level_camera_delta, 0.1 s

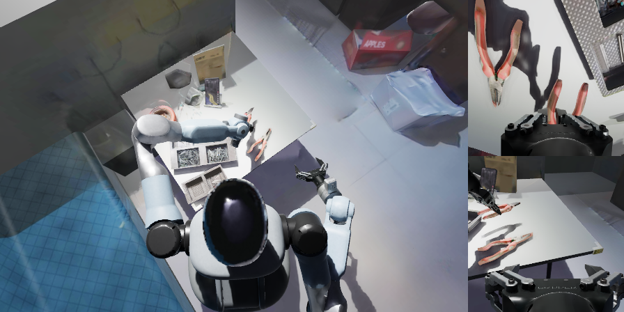R 316 1130 330, -24 56 80, 95 -4 32, 104. L 55 1207 550, 18 87 45, -93 0 37, 15. Camera 1281, -1 95 30, 100 1 0

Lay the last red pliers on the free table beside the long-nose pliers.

L527509506501510500485
